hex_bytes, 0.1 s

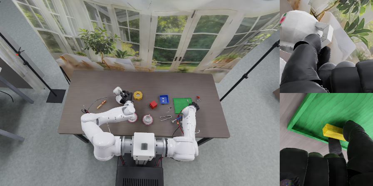R 534 1393 631, -25 75 61, -97 -15 -21, 18, tips 14 -127 193, 15 -159 188, -3 -123 118, 10 -123 107, 24 -121 99. L -140 1219 692, -80 20 56, 58 4 82, 8, tips -13 131 192, -16 149 189, -28 122 116, -12 121 111, 6 120 103. Camera 1408, 2 87 49, 100 -2 0

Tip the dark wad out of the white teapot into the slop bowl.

7B68017AF8017F8808C508008008008008008008008008008008008008008008007D980D7D47EE8DF83DFFF800800800800800800800800800800800800800800800
